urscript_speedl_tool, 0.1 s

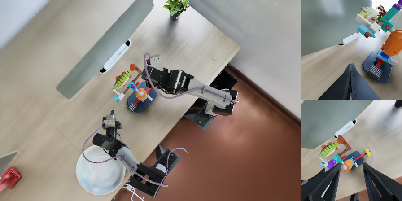R 0 856 208, -36 86 37, 92 25 30, 51. L -216 1022 34, -2 32 95, 100 -1 2, 0. Camera 1176, 0 100 10, 100 0 0

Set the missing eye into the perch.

speedl(in_tool([0.054, 0.117, 0.013, -0.01, -0.05, 0.55]), a=5) # right
rq_move(108) # right
speedl(in_tool([0.067, -0.072, 0.025, -0.09, 0.17, 0.00]), a=5) # left
rq_move(255) # left
